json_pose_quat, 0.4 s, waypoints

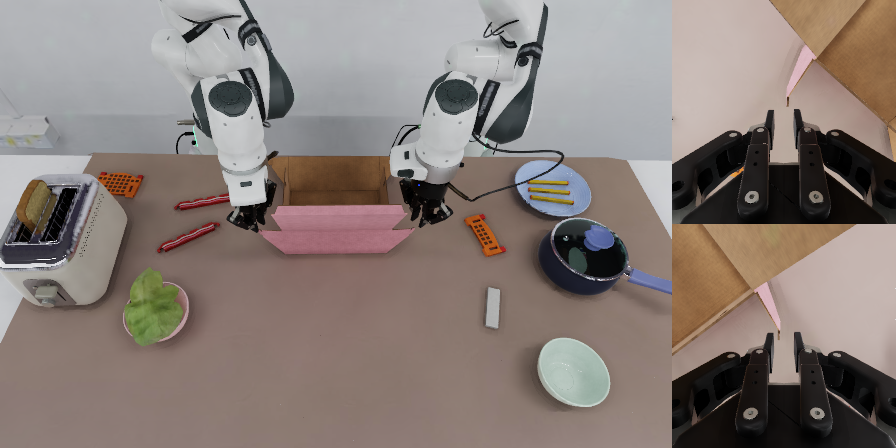R 498 -199 123, 1 -1 -100, 83 -55 1, 22. L 480 169 122, 0 0 -100, -76 -65 0, 22. Camera 1052 -32 900, -58 1 -81, 0 100 2
{"right": {"position": [0.498, -0.199, 0.123], "rotation": [0.005, 0.881, 0.473, 0.000], "gripper": 0.022}, "left": {"position": [0.480, 0.169, 0.122], "rotation": [0.000, -0.907, 0.421, 0.001], "gripper": 0.022}}

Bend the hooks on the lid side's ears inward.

{"right": {"position": [0.487, -0.204, 0.087], "rotation": [0.001, 0.889, 0.458, 0.001]}, "left": {"position": [0.477, 0.164, 0.087], "rotation": [-0.001, -0.898, 0.440, 0.001]}}
